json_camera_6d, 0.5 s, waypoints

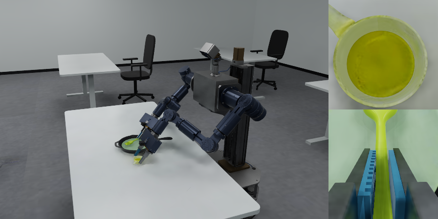R -162 180 1882, -59 80 -16, -58 -28 77, 9. L -148 277 1661, -57 82 6, -38 -32 87, 85. Base. Head 0 48. Camera 859, 0 -94 -34
{"right": {"position": [-0.162, 0.180, 1.882], "rotation": [-0.567, -0.540, -0.622, -0.579, -0.276, 0.768], "gripper": 0.009}, "left": {"position": [-0.148, 0.277, 1.661], "rotation": [-0.728, -0.476, -0.493, -0.375, -0.325, 0.868], "gripper": 0.085}, "base": [0.000, 0.000, 0.000], "head": [0.000, 0.837]}

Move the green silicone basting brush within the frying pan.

{"right": {"position": [-0.163, 0.181, 1.884], "rotation": [-0.569, -0.542, -0.618, -0.575, -0.276, 0.771], "gripper": 0.000}, "left": {"position": [-0.149, 0.280, 1.662], "rotation": [-0.733, -0.471, -0.490, -0.378, -0.317, 0.870], "gripper": 0.086}, "base": [0.000, 0.000, 0.000], "head": [0.000, 0.836]}
